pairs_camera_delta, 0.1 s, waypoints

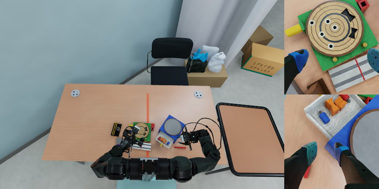R 270 337 1189, -71 36 61, -15 -92 37, 24. L -41 310 1233, 33 -9 94, 86 43 -26, 88. Camera 1320, 0 -51 -86

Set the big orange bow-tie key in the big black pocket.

R: position x=-41 y=-8 z=+3 rotation rx=+2.2 ry=-10.2 rz=-21.3 grip=-1 | L: position x=+0 y=+0 z=+0 rotation rx=+0.3 ry=+0.4 rz=+0.1
